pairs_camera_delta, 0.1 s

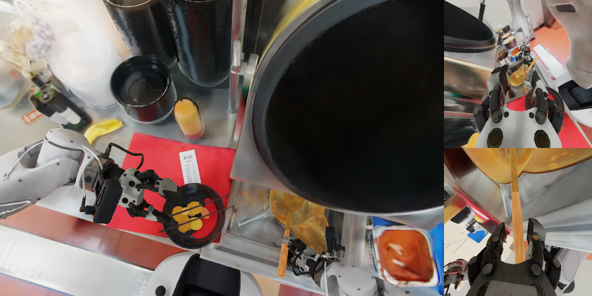R 196 303 777, -44 -11 89, 26 94 25, 45. L -104 123 511, 91 42 0, -41 89 18, 47. Camera 872, 0 -32 -95

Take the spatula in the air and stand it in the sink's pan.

R: position x=+11 y=-4 z=-30 rotation rx=+0.4 ry=+0.0 rz=+0.4 grip=+1 | L: position x=+0 y=+0 z=+0 grip=+1
